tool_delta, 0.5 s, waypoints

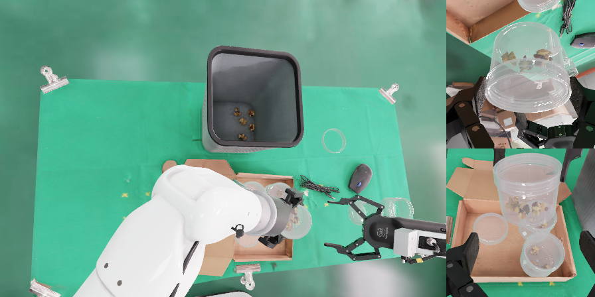R 388 635 -57, -84 52 13, 7 -14 99, 97. L 300 632 -49, 63 77 -11, 45 -24 86, 83. Camera 850, 21 96 18, 98 -21 0

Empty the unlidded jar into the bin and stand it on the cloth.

R515505510506500494500 L498499501500500500483
